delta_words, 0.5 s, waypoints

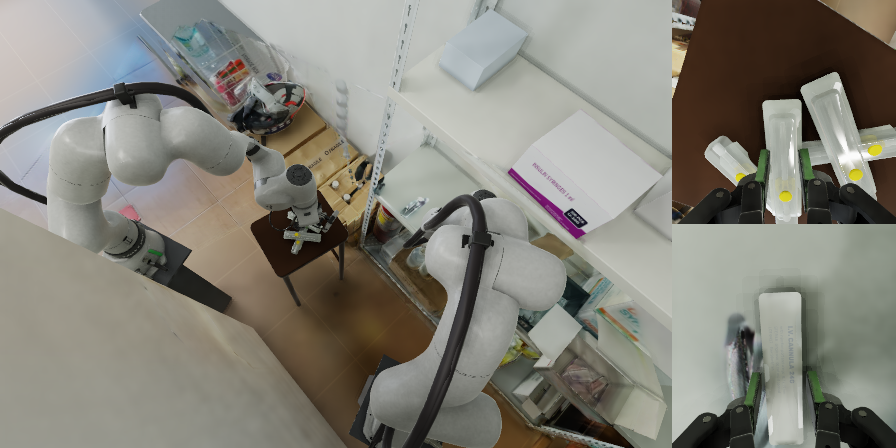R 428 1188 436, 10 99 9, 65 0 -76, 44. L -104 1200 490, -1 100 0, -47 0 -88, 29. Camera 1938, 0 93 37, 100 0 0

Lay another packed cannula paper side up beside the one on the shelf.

R left 15 up 46 near 3 ccw 1 close 1 L left 2 up 7 away 1 tipaway 0 close 29
